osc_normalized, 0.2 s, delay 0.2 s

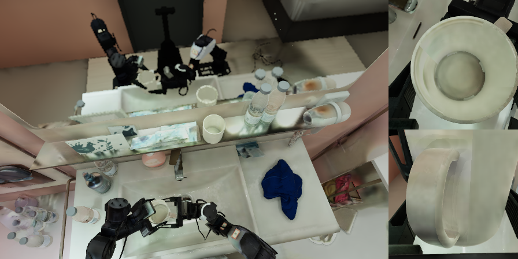R 321 138 218, 3 98 17, 100 -3 0, 80. L 322 141 256, 31 -70 -64, -91 -41 0, 82. Camera 207 24 1101, 45 -6 -89, -12 -99 0

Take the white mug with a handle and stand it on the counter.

[-0.001, 0.000, -0.003, 0.000, 0.000, 0.000, -1.00, 0.003, -0.001, -0.009, -0.003, -0.003, -0.001, 0.19]
